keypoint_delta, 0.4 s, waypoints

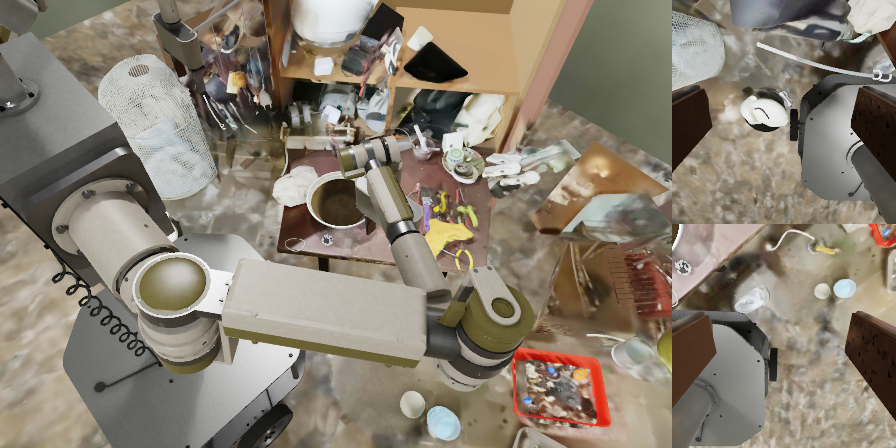R 108 888 550, 6 100 3, 72 -2 -69, 78. L -403 854 1048, -1 100 1, 69 1 -72, 84. Camera 1249, 0 83 55, 100 0 0

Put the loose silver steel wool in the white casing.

R434585554508497502504500531 L499501498501500500501500500
